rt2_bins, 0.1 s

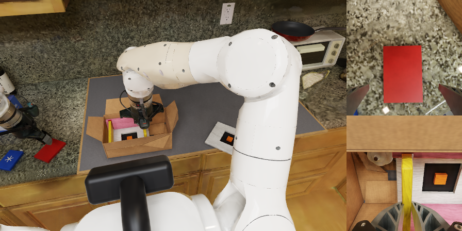R 460 -34 152, 26 1 -97, -1 100 1, 10. L 509 359 82, 21 -15 -97, -56 -83 1, 84. Camera -118 -31 735, 71 -14 -69, -19 -98 0

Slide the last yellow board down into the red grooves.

0 128 128 126 128 128 128 255 128 128 128 128 128 128 0
